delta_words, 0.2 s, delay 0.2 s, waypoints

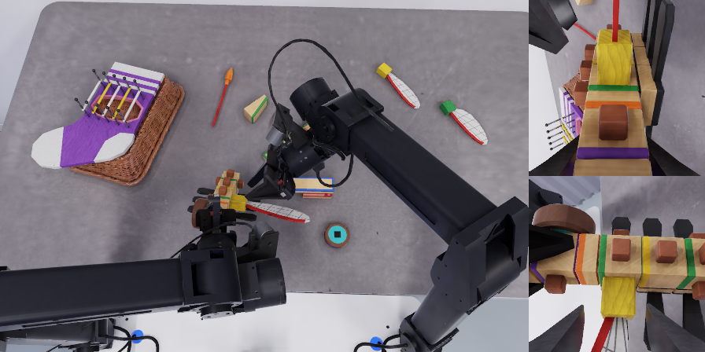R -18 640 250, -76 56 -32, 9 58 81, 37. L -86 641 204, -14 58 80, -7 80 -60, 31. Camera 824, 0 92 39, 100 0 0

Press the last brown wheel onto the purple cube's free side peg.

R left 6 down 8 away 4 tipaway 12 ccw 12 tipleft 6 open 9 L left 22 down 10 near 6 tipaway 4 cw 16 tipleft 8 close 15
